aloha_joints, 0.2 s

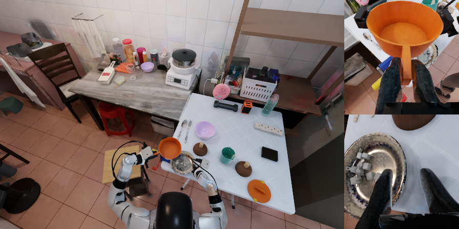R joints -14 -23 7 -16 86 42 -55, 331 -124 59, 72 12 -68, -24 -88 -42, 33. L joints -34 55 0 -16 -27 50 -60, 328 112 220, 48 -74 -47, -87 -45 -19, 10. Camera -66 -7 1034, 65 4 -76, 4 -100 -2
[-0.596, 0.956, 0.003, -0.288, -0.465, 0.879, -1.055, 0.14, -0.251, -0.398, 0.128, -0.274, 1.509, 0.736, -0.966, 0.46]

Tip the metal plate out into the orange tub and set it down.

[-0.596, 0.956, 0.003, -0.288, -0.465, 0.879, -1.055, 0.00, -0.311, -0.368, 0.174, -0.127, 1.410, 0.696, -0.854, 0.45]
